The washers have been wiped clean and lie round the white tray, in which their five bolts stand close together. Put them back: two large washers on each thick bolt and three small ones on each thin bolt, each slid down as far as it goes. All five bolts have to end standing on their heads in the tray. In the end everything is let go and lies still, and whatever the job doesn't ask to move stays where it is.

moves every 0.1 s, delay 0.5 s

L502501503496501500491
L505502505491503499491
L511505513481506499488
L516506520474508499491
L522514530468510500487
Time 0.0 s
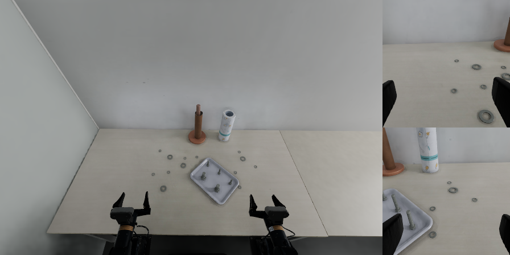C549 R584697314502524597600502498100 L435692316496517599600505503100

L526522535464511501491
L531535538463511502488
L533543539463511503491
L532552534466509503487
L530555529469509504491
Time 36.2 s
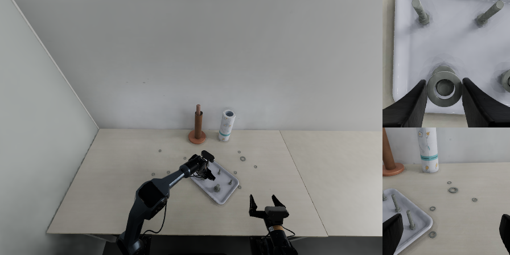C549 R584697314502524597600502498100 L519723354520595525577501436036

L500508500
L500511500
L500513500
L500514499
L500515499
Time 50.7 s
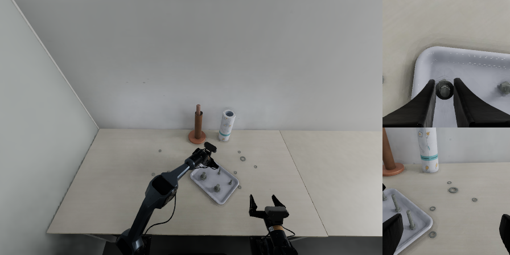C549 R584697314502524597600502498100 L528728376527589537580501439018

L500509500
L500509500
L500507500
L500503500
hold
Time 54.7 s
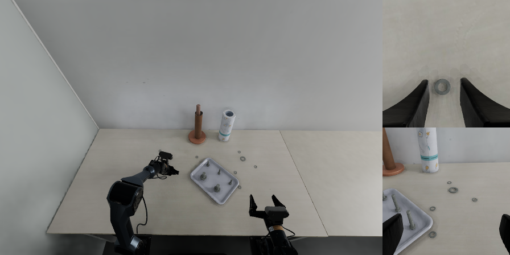C549 R584697314502524597600502498100 L465735365510592538596501472032

L499510500
L499513500
L499513500
L500509501
L500506501
L500503501
hold
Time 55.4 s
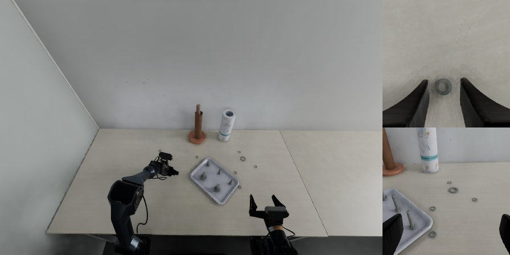C549 R584697314502524597600502498100 L465737365510592537596501472032

L500500500500500500494
L500500500500500500494
hold
hold
hold
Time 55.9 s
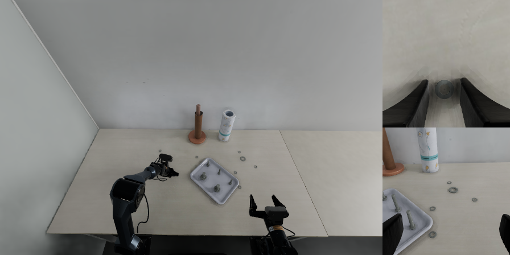C549 R584697314502524597600502498100 L464740365510592537596500472032

hold
L500500500500500500489
L500499500500500500489
L500498500500500500494
L500498500
L505491504500501500500
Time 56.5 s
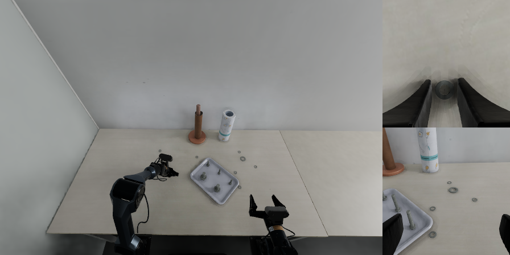C549 R584697314502524597600502498100 L464740365510592538596500472027

L509484508
L524472521500504500507
L537461532501507500500
L551454536501509500500
L557454533500510500500
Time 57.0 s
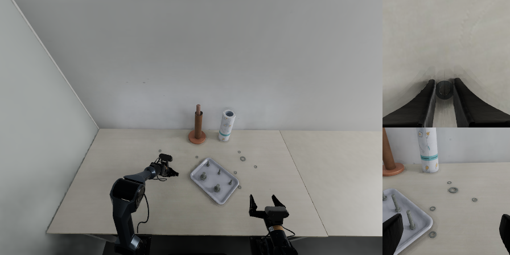C549 R584697314502524597600502498100 L464740365510592538596500472018

L561455526499510501500
L563455521499511501500
L566457512500511501500
L569459505500511501500
L571467495500511502500
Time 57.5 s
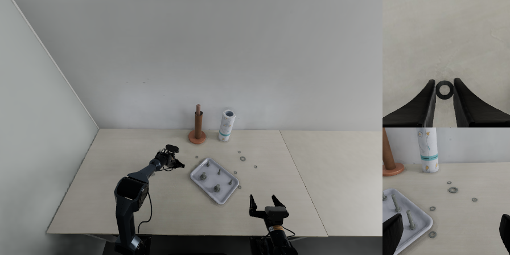C549 R584697314502524597600502498100 L477729375514592537594500466018

L572475488500511502500
L563495485500509502500
L553512486500508501500
L534524491500504501500
L520528496
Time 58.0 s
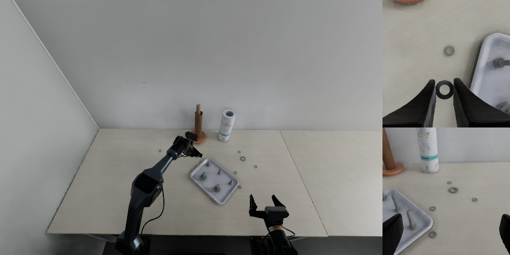C549 R584697314502524597600502498100 L505712383520592534587499451018

L509520501
L504513503
L502504503
L502499503
L501496502
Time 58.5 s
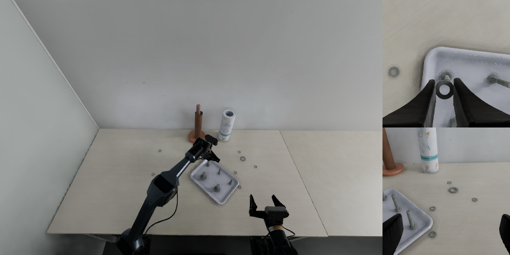C549 R584697314502524597600502498100 L528716376522593529580500440018

L501496502
L501496502
L501496502
L501496501
L501496501
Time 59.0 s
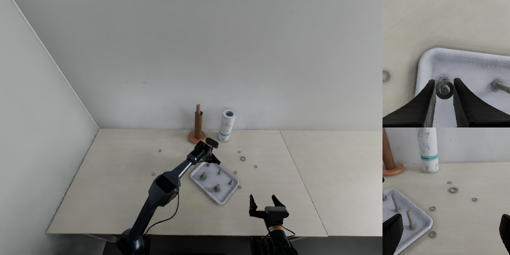C549 R584697314502524597600502498100 L529722377522593530580500440018

L501496500
L501497500
L501497500
L501497500
L500497500
L500498500
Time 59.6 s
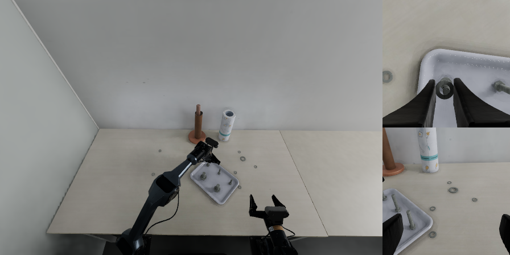C549 R584697314502524597600502498100 L529722377522593531581501441018

L500498500
L500498500
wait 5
L500502499500501500500
L499504497
L499505496
L500505496
L500503498
L501502499
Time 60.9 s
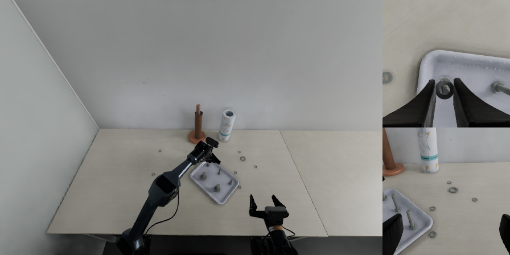C549 R584697314502524597600502498100 L529721377522592531581501441018

hold
hold
L500502498
L499504497
L499505497
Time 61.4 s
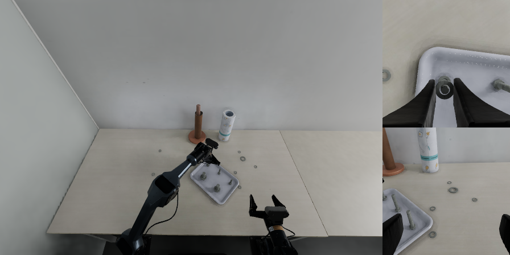C549 R584697314502524597600502498100 L528722376522592531580501441018

L499505498
L499505499
L499504499
L500505500
L500504500
L500505500
